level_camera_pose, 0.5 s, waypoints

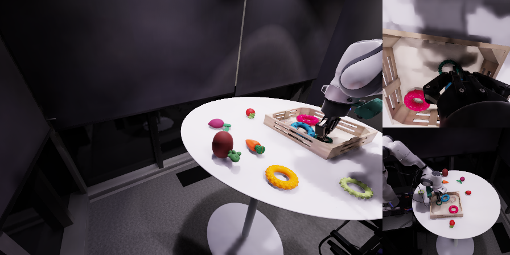R 511 359 514, 0 100 0, -88 0 -48, 15. Camera 378, -1 49 87, 100 3 0
R628590379500600500412500452015

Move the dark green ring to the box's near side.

R629583379500600499412500452000
